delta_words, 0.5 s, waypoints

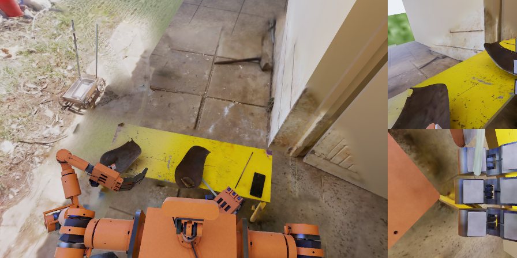R 193 1417 423, -1 100 0, -99 -1 16, 8, tips -137 -61 121, -109 -72 115, -85 -97 112, -65 -123 101. L -400 1242 567, 8 36 93, 95 -31 4, 121, tips -132 38 143, -217 178 106, -191 209 105, -161 233 93. Camera 1412, 1 83 55, 100 -1 0

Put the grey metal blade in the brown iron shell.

R right 21 up 4 away 13 tipaway 0 close 1t500500500i499499501m500500500r500500500 L right 0 tipaway 0t500500500i500500500m501500501r500500500
